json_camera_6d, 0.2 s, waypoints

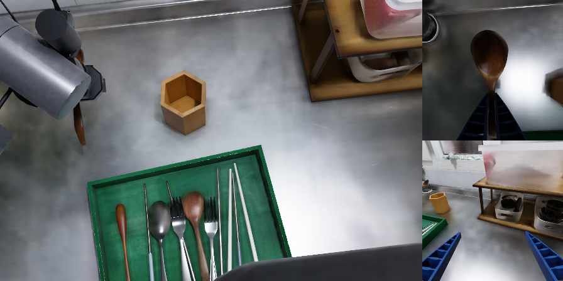R 422 53 654, -47 -73 50, 88 -46 16, 101. L -241 -84 790, -13 -2 99, 99 -10 12, 9. Camera 841, 0 -32 -95
{"right": {"position": [0.422, 0.053, 0.654], "rotation": [-0.115, -0.514, -0.850, 0.876, -0.456, 0.158], "gripper": 0.101}, "left": {"position": [-0.241, -0.084, 0.790], "rotation": [-0.095, -0.995, -0.037, 0.987, -0.099, 0.123], "gripper": 0.009}}

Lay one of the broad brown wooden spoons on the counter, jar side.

{"right": {"position": [0.422, 0.053, 0.654], "rotation": [-0.115, -0.514, -0.850, 0.876, -0.456, 0.158], "gripper": 0.101}, "left": {"position": [-0.308, -0.072, 0.825], "rotation": [-0.150, -0.988, 0.022, 0.981, -0.146, 0.131], "gripper": 0.000}}
